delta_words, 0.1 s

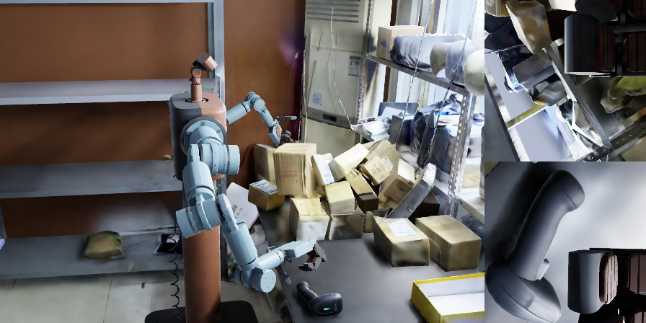R 196 895 1387, 25 95 -19, -91 17 -37, 115, tips -76 -52 121, -110 -181 110, -87 -194 105, -14 -81 61, 5 -92 52. L 288 748 2551, 92 -31 -23, 33 94 6, 146, tips -81 47 121, -117 209 88, -92 222 82, -12 83 62, 8 92 53. Base. Head 0 50. Camera 966, 0 34 94, 100 0 0

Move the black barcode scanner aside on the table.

R right 2 down 3 near 11 tipnear 2 ccw 1 tipleft 1 close 25t501493497i509515506m508514506r500500500l500500500 L right 0 tipaway 0t500500500i500500500m500500500r500500499l500500499 B500500500 E500500
